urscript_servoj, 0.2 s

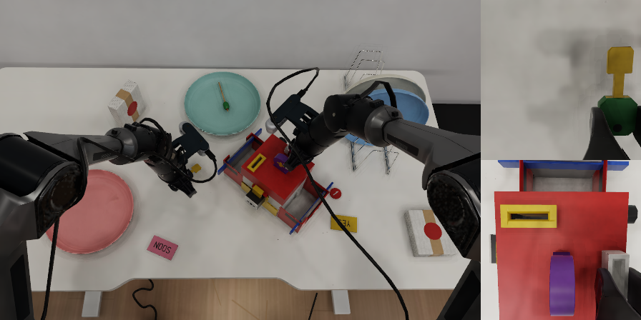R joints 20 111 -68 13 35 -40, 369 -134 142, 16 21 -96, 76 -65 -1, 15. L joints -26 123 -66 -5 26 27, 348 119 53, 11 -12 -99, -76 -65 -1, 27. Camera -2 1 854, 44 -2 -90, -1 -100 2
servoj([0.3497, 1.9426, -1.1805, 0.2326, 0.6121, -0.6940]) # right
rq_move(217) # right
servoj([-0.4573, 2.1509, -1.1489, -0.0880, 0.4617, 0.4772]) # left
rq_move(185) # left

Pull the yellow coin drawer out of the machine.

servoj([0.3521, 1.9475, -1.1815, 0.2265, 0.6142, -0.6948]) # right
rq_move(255) # right
servoj([-0.4573, 2.1327, -1.1413, -0.0906, 0.4762, 0.4754]) # left
rq_move(255) # left
